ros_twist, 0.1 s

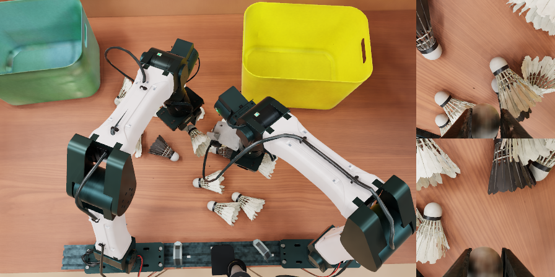R 233 -66 131, 1 1 -100, 91 -41 0, 21. L 323 77 126, -14 -18 -97, 68 -73 4, 20. Camera 23 26 908, 32 0 -95, -2 -100 -1

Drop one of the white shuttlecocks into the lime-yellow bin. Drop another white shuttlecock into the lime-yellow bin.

right_twist: {linear: {x: 0.169, y: -0.123, z: 0.197}, angular: {x: 0.29, y: -0.40, z: -0.92}}
right_gripper: {position: 0.020}
left_twist: {linear: {x: 0.106, y: -0.105, z: 0.188}, angular: {x: -0.28, y: -0.86, z: -0.44}}
left_gripper: {position: 0.019}
